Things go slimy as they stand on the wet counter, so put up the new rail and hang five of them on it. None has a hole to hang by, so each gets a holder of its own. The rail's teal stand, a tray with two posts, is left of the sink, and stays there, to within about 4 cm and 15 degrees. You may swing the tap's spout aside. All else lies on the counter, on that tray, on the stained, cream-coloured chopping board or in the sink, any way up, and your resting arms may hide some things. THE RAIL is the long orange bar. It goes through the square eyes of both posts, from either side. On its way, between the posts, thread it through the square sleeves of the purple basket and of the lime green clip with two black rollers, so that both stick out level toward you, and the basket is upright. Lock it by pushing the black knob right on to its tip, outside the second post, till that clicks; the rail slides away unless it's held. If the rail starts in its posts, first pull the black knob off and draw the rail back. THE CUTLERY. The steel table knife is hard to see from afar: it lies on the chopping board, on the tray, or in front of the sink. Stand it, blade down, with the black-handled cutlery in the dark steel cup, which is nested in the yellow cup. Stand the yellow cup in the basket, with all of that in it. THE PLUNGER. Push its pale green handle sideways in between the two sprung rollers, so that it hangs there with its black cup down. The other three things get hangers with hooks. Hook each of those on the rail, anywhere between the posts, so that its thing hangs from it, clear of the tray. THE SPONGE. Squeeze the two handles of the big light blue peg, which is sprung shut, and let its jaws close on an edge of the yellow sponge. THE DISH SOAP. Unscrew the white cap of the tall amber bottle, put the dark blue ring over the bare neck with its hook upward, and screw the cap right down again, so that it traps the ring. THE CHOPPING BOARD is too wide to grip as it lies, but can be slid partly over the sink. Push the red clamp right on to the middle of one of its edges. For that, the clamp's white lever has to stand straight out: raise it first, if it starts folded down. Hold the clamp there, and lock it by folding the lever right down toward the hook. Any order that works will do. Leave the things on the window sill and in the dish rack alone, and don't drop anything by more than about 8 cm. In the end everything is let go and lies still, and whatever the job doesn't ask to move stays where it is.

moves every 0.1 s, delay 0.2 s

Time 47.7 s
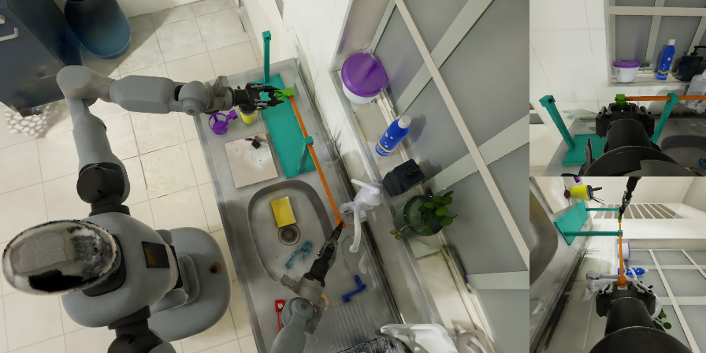C573 R555790298546500589500400500026e490734166 L513788405590537523525498403044e354759397

L503500492
L503500492
L503500491
L503500491
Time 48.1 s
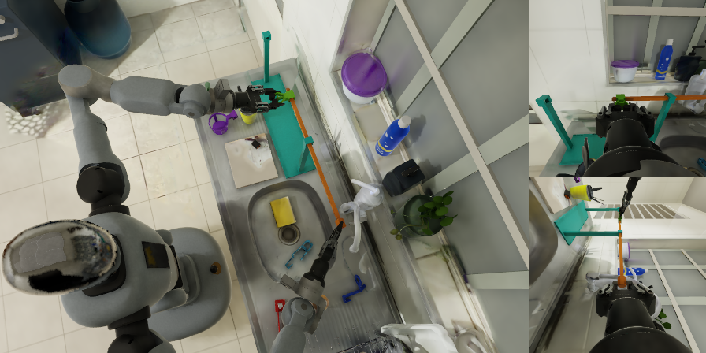C573 R555790298546500589500400500026e490734166 L513788403590537523525498403044e355758398

L502500494
L501500497
hold
hold
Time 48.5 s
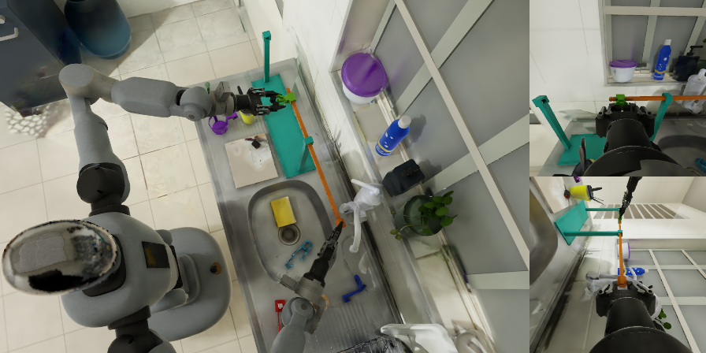C573 R555789298546500589500400500026e490734166 L514788401590537522525498403044e356758398

L504500489
L507500479
L508500472
L508500473
L507501474
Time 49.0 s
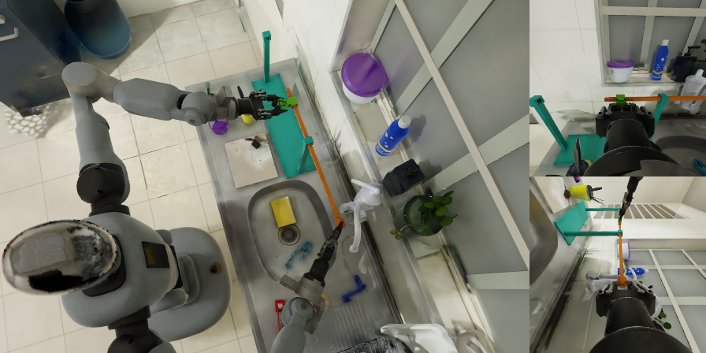C573 R555790298546500589500400500026e490734166 L516788395590537523525497403044e359756399

L507501475
L507501477
L506501480
L504501484
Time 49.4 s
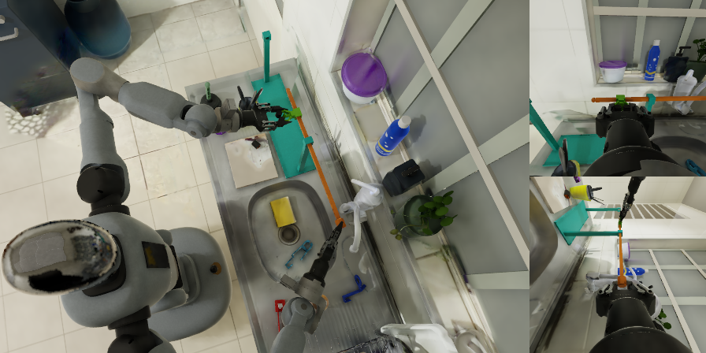C573 R555790298546500589500400500026e490734166 L519788385590537522525497403044e365754401

L502501491
L502501493
L502501492
L502501491
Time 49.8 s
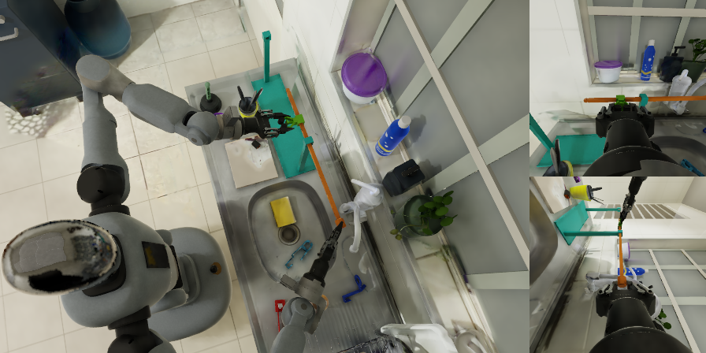C573 R555790298546500589500400500026e490734166 L521788380590537522525497403044e370752403

L502501492
L502501492
L502501492
L502501493
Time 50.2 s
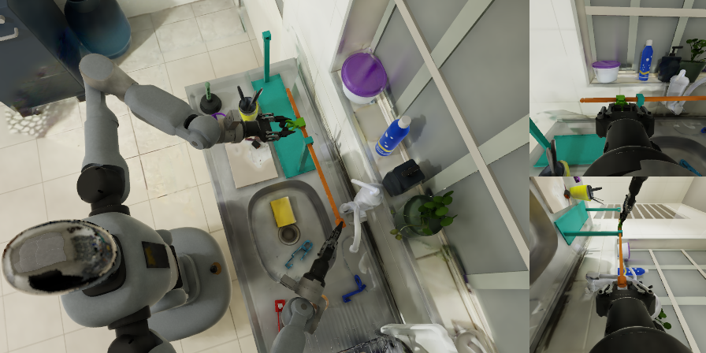C573 R555790298546500589500400500026e490734166 L522788377590537522525497403044e373750403

L501501496
hold
hold
hold
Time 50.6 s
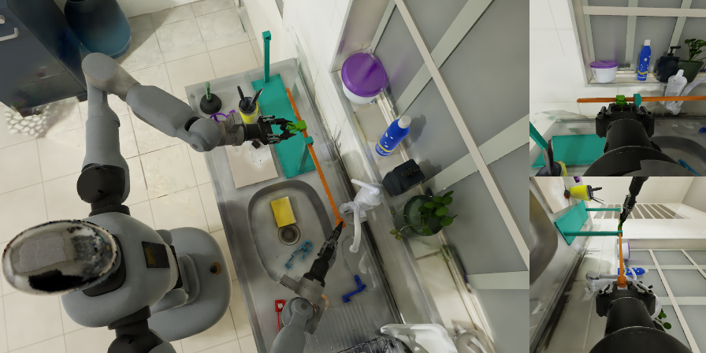C573 R555790298546500589500400500026e490734166 L522788375590537522525497403044e375750403

L499500500501500501524
L499500500501500501524
L499500500500500500521
L499500501500500500506
L483493497
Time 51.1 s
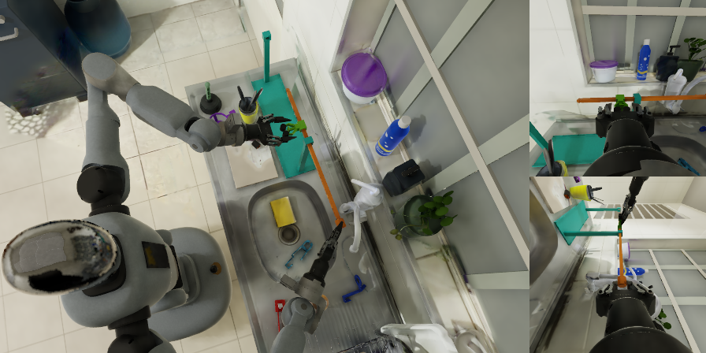C573 R555790298546500589500400500026e490734166 L522788375590537522525498403064e374750403

L467487493
L461485492500503499535
L459488496500506498535
L461503519501511496524
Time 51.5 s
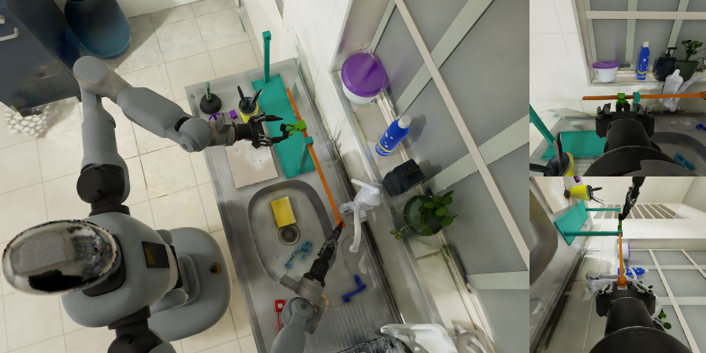C573 R555790298546500589500400500026e490734166 L513785374590537522524498403072e364754401

L465517536503516495507
L456533547505507499500e434523451
L449539543506500500500e443514450
L450539528505496500500
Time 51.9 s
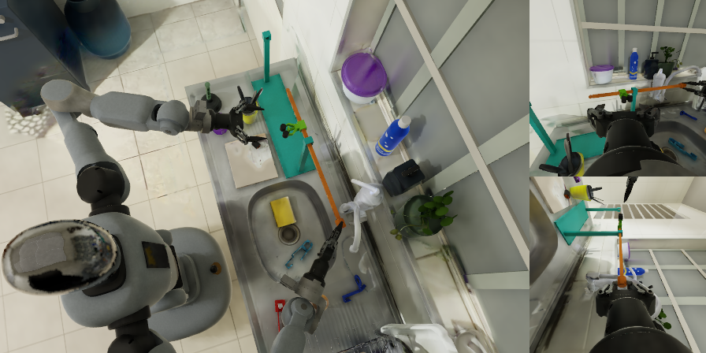C573 R555790298546500589500400500026e490734166 L498786380595531507507502400101e337766387

L452539522505493499500
L453541516503492498500
L454543515501492498500
L456546514499491497500
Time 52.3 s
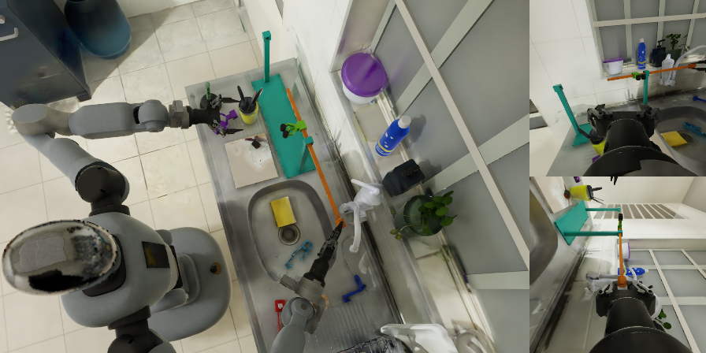C573 R555790298546500589500400500026e490734166 L478801393595527516513511401101e317769367

L457549516498490496500e483509463
L459553516497490496500e488516467
L461553517497490496500
L464556516497489496500
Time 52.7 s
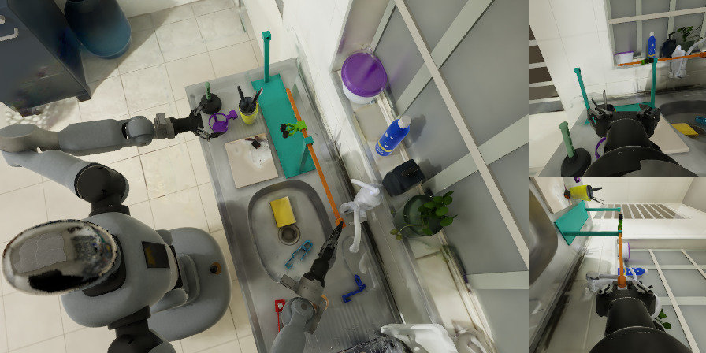C573 R555790298546500589500400500026e490734166 L461819399594521527526510404101e308771351

L467558515496489495500
L469560513495489495500
L469562514496489496500
L481538508497494499500
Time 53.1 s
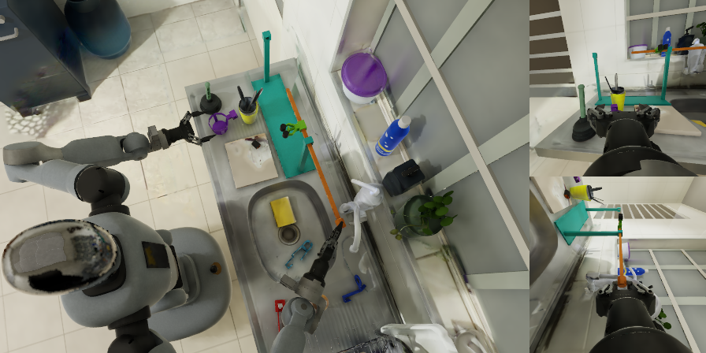C573 R555790298546500589500400500026e490734166 L447840405590515540540503408101e307780342

L493515503e502509492
Le501505494
hold
hold
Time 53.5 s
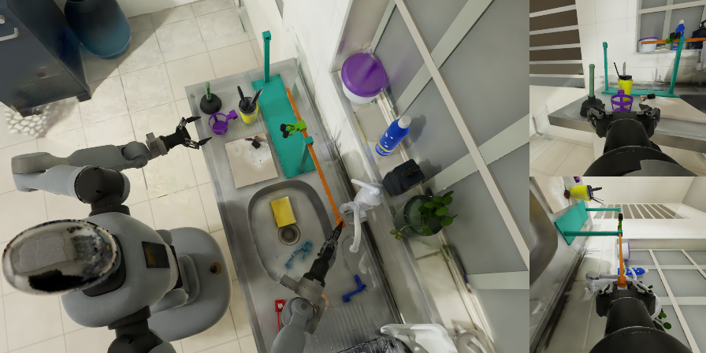C573 R555790298546500589500400500026e490734166 L441852407588515546546499411101e309788337

hold
L511502505501499499500
L520503509
L516503507
L512503506501500500500
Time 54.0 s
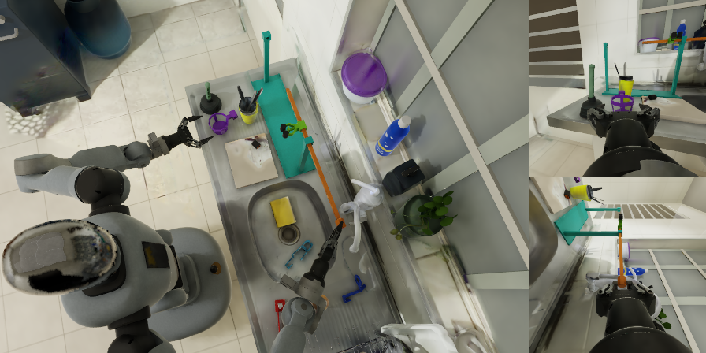C573 R555790298546500589500400500026e490734166 L444853409587514547547499412101e310790337

L512504506
L512503506
L508503504
L506503503
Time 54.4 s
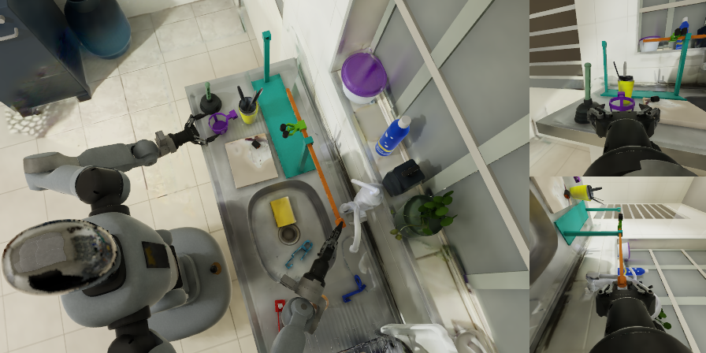C573 R555790298546500589500400500026e490734166 L450853411587513547547500412101e314795340

L506502503
L507502504
L506502504
L506502503
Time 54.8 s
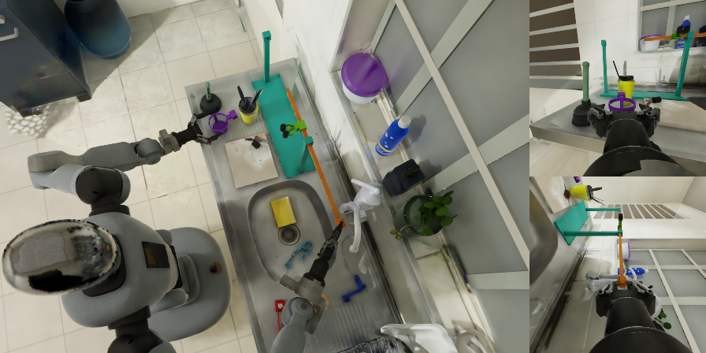C573 R555790298546500589500400500026e490734166 L453854413587513547547500412101e315797342

L505502503
L503502501500500500460
L500502500500500501460
L500502500500500501460
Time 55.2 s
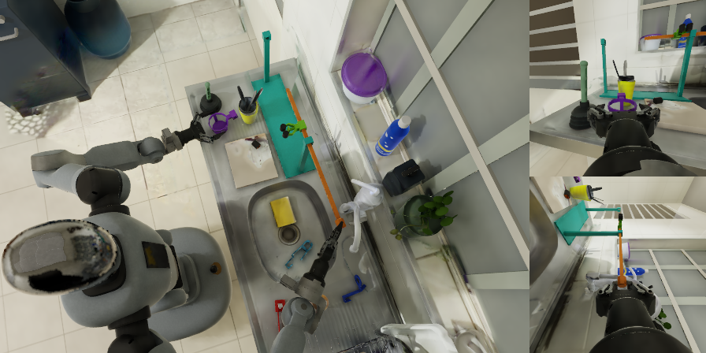C573 R555790298546500589500400500026e490734166 L455854414587513547547500412096e317799343

L500501500500501500460
L500501500500501500460
L499501501500500500460
hold
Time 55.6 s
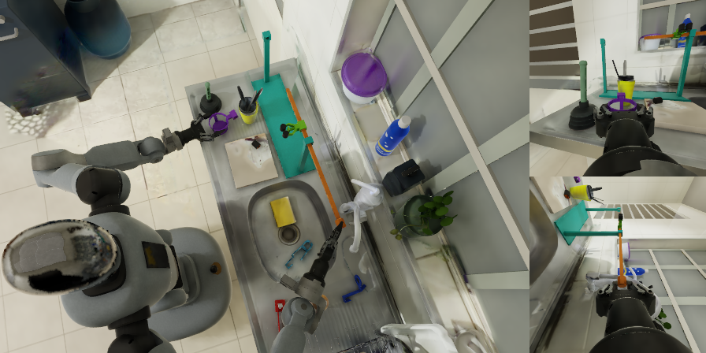C573 R555790298546500589500400500026e490734166 L455854414588513546547500412080e316798343

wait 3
L493483496
L487465493
L486448487501502498490
L485443484502505496490
L484439483503507495490
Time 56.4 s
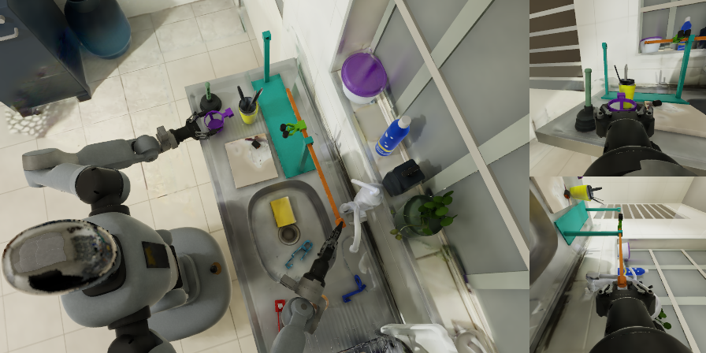C573 R555790298546500589500400500026e490734166 L450846413587514547547500412080e312791341

L484436484504507495490
L495434486503506496490
L506433489502506497490
L524435492501506499490
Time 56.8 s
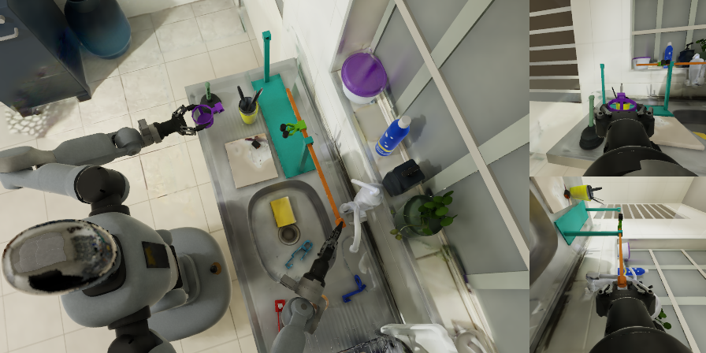C573 R555790298546500589500400500026e490734166 L443823408591508540540500408080e304775337

L536442497501505501490e503493518
L549450499500505501490e511506536
L554458504499504502490
L560468506499503503490
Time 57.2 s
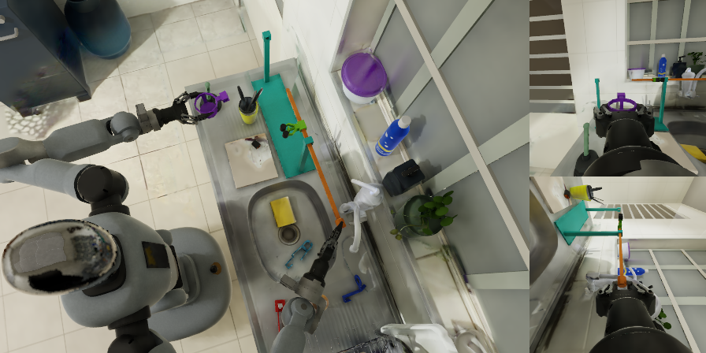C573 R555790298546500589500400500026e490734166 L453800408593509534534500406080e305767342

L562475509499502503490
L563485510498502504490
L562492513499501505490e552503562
L562497513500501505490e557496557
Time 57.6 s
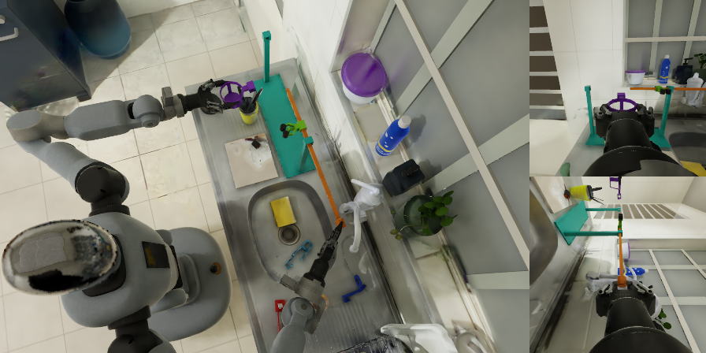C573 R555790298546500589500400500026e490734166 L478790412594516531532499405080e318770367

L562500514499501505490
L535501509499501503490
L509499504
hold
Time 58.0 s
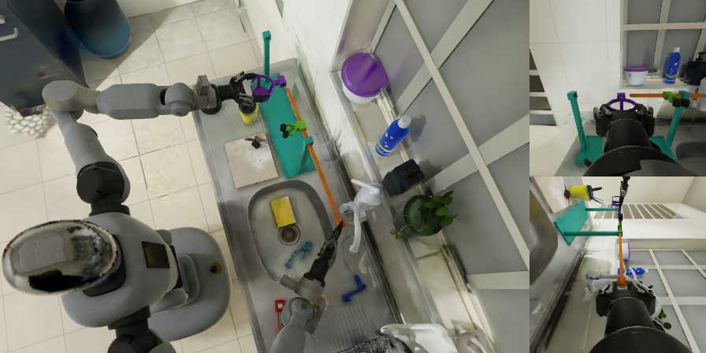C573 R555790298546500589500400500026e490734166 L502789416593523530531500405080e339767389

L500499498
L500499498
L500499498
L501499498
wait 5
L501500497
L501499494
L502499494
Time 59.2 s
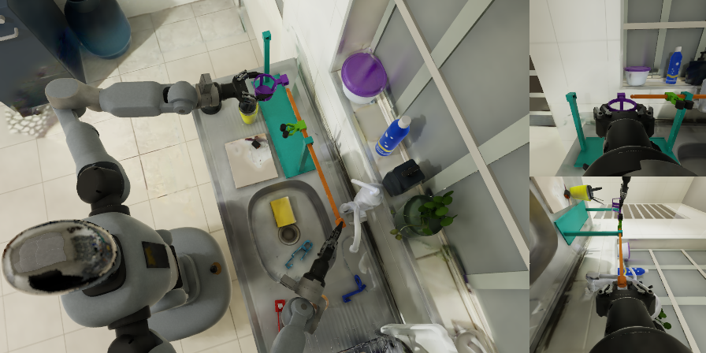C573 R555790298546500589500400500026e490734166 L503789417593523530531500405080e341766390

L502499493
L502499493
L502499493
L502499494
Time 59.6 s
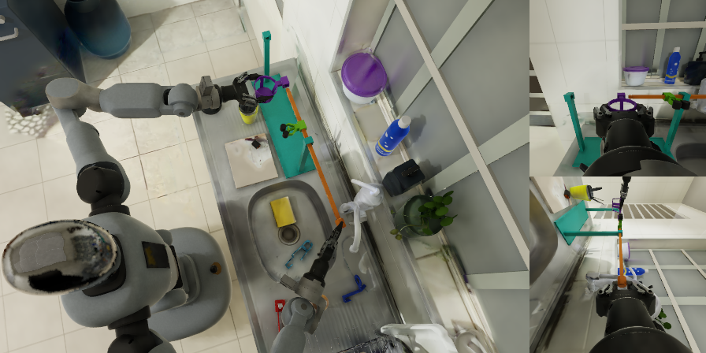C573 R555790298546500589500400500026e490734166 L503789415593523530531500405080e342766391

L502500493
L502500494
L502500494
L502500494
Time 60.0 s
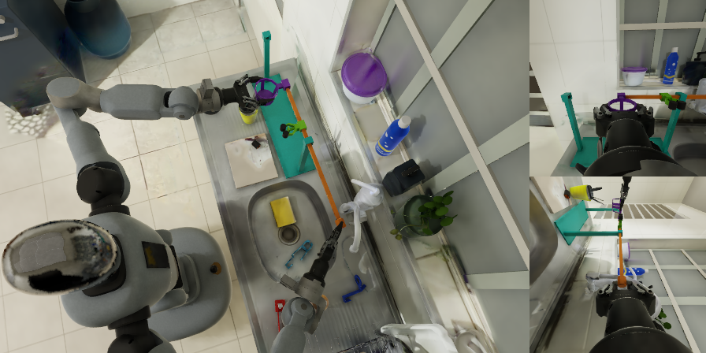C573 R555790298546500589500400500026e490734166 L504788412593523530531500405080e343766391

L503500493
L503500493
L502499493
L502499494
